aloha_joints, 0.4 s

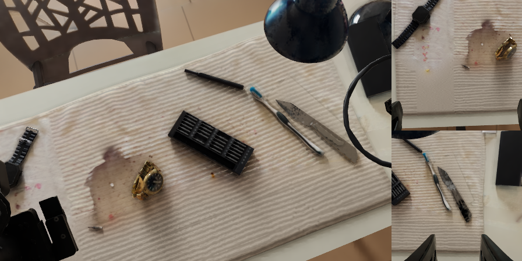R joints -15 73 87 -78 -9 -13, 268 -277 287, 47 3 -88, 0 -100 -4, 39. L joints 8 79 95 -84 5 7, 281 256 289, 39 -3 -92, 0 -100 4, 98. Camera 159 71 824, 30 -11 -95, -35 -94 0
[0.145, 1.386, 1.666, -1.462, 0.089, 0.116, 1.00, -0.270, 1.266, 1.527, -1.361, -0.157, -0.221, 0.40]

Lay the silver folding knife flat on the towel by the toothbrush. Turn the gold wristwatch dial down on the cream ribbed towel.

[0.020, 1.520, 1.629, -1.464, 0.062, -0.166, 1.00, -0.358, 1.084, 1.218, -1.031, -0.337, -0.328, 0.37]
